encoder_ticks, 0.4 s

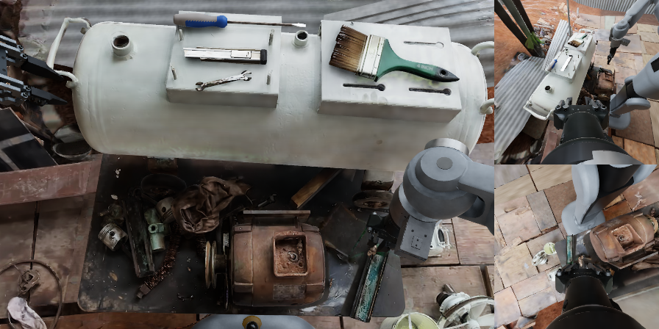R joints -121 -27 71 132 4 9 -69, 254 -237 203, -11 5 -99, 40 92 0, 14. L joints 78 30 -48 -89 -65 24 80, 439 292 501, 15 -56 -81, -96 -26 0, 42. Camera 102 17 1013, 38 0 -92, -1 -100 0
675,1746,2854,3545,2093,2148,1264,14,2939,2389,1502,1040,1310,2325,2961,42

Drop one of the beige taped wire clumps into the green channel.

560,1826,2742,3523,1890,2180,1369,0,2939,2389,1502,1040,1310,2325,2961,43
